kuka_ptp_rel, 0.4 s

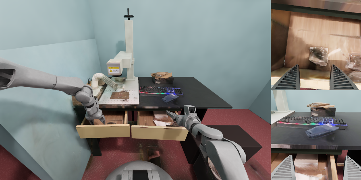R joints -92 -2 6 -137 2 -49 5, 423 -270 9, 91 0 -41, 0 -100 0, 119. L joints -35 51 138 -90 -145 29 35, 409 311 -95, 23 2 -97, 12 -99 0, 76. Base. Camera -121 26 510, 87 0 -50, 0 -100 0

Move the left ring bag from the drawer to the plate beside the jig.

L: PTP_REL {A1 3.99, A2 -6.91, A3 -1.74, A4 14.15, A5 -2.78, A6 8.82, A7 -5.10}
L: GRIP(77.8)
